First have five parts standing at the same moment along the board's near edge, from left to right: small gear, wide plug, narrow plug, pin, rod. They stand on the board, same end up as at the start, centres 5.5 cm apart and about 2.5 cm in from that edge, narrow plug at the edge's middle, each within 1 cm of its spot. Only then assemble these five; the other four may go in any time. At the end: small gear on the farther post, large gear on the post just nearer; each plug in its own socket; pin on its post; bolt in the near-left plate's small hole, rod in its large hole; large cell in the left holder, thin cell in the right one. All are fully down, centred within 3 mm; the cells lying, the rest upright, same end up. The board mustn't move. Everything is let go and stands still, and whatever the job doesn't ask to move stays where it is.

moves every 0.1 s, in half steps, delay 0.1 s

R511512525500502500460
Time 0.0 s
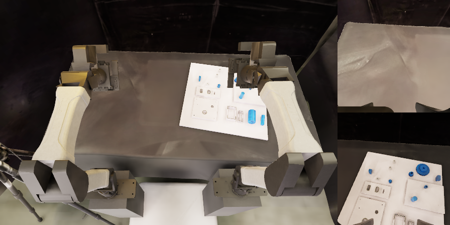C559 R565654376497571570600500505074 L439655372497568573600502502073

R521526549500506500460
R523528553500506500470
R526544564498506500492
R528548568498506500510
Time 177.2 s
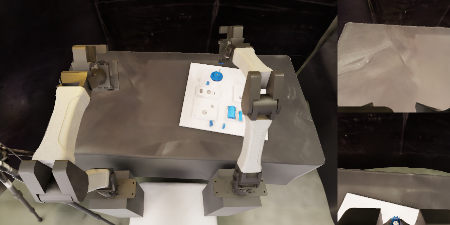C559 R561682434496568573600500505012 L439654372497568573600502502073

R508536502
R508538502
R508536502
R508530502
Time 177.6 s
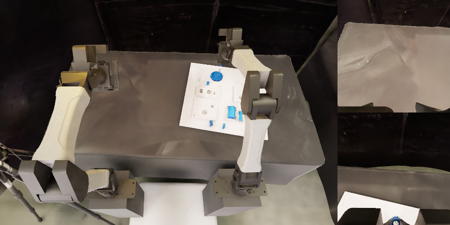C559 R561686434497569572600500505012 L439654372497568573600502502073

R508522502
R508518502
R508516502
R508516502
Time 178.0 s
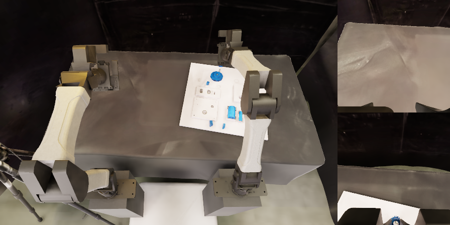C559 R561687434497569573600500505012 L439654372497568573600502502073

R508518500
R506516500
R506512500
R504504500
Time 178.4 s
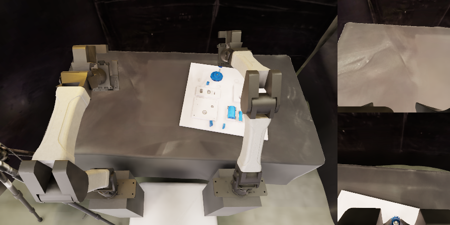C559 R562689434497569572600499505012 L439654372497568573600502502073

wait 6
R500504500
R500510500498500500490
R500516498
R500522498496500500490
R500524498
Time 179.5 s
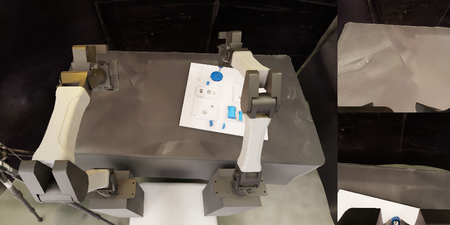C559 R562690434497570572600499505012 L439654372497568573600502502073

R500524496494500500490
R500522498
R500518498
R500516498
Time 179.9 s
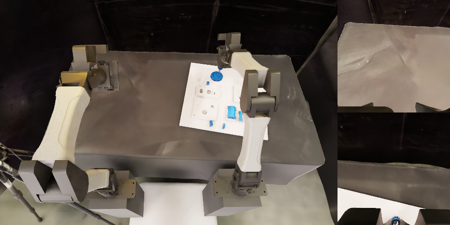C559 R562693434497571570600499505012 L439654372497568573600502502073

R500514498496500500490
R500516498
R500518498
R500516498
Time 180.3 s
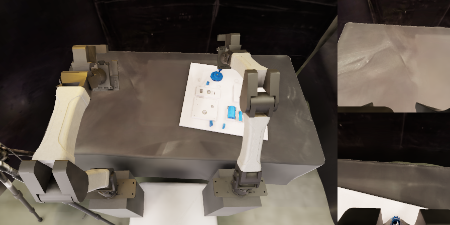C559 R562694434497572570600499505012 L439654372497568573600502502073

R502514498
R502516498
R502518498496500500490
R502520498
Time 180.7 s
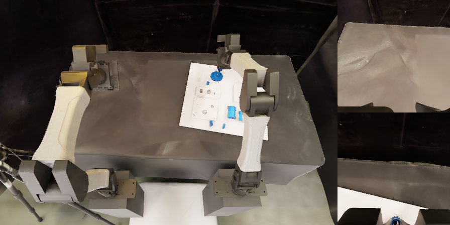C559 R562695434497572569600499506012 L439654372497568573600502502073

R500522498
R502518498
R502516498496500500490
R502516498
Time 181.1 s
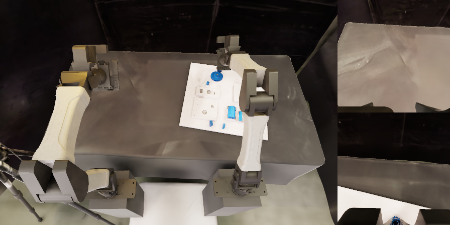C559 R562697434496573569600500506012 L439654372497568573600502502073

R502514498
R502510498
R502508498
R502506498
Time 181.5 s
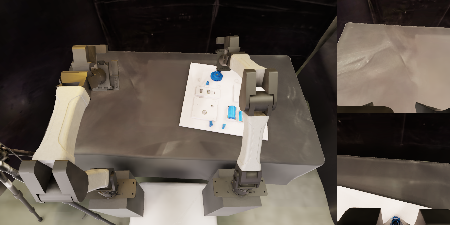C559 R562698434496573568600500506012 L439654372497568573600502502073

R502506498
R502506498
R502504498
R502504498
R502504498
R502504498
hold
R500504498
hold
R500504498
hold
R500504498
R500504496
R500504496
R500504496
R500504496
R500502496
R500502496
R500502496
R500502496
R500504496
R500502496498500500517
R500502498498500500517
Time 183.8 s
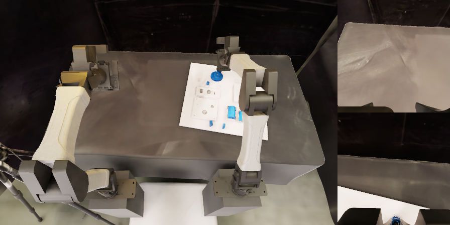C559 R562698434496573568600500506012 L439654372497568573600502502073

R500502496498500500516
R500496504
R498496502
R498496502
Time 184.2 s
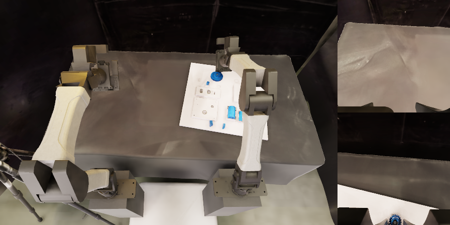C559 R562699434496574567600500506027 L439654372497568573600502502073

R498496502
R498496502
R496482502
R492468502
R494452502
R494438502
R494426504
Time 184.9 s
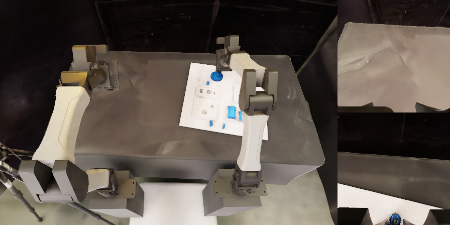C559 R562698433496576565600500506027 L439654372497568573600502502073

R494416508508500500500
R514402493508506500500
R535392476506512500500
R549388457506516500500
